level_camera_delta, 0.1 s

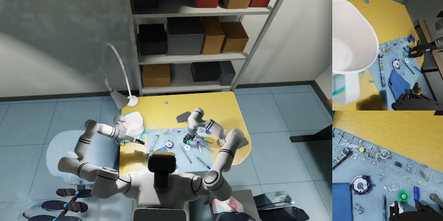R 183 1147 485, 0 100 0, 88 0 48, 45. L -114 1055 425, 76 65 -2, 59 -71 -37, 4. Camera 1195, 2 85 53, 100 -3 0

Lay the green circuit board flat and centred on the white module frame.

R498513504500500500499 L500500500500500500499
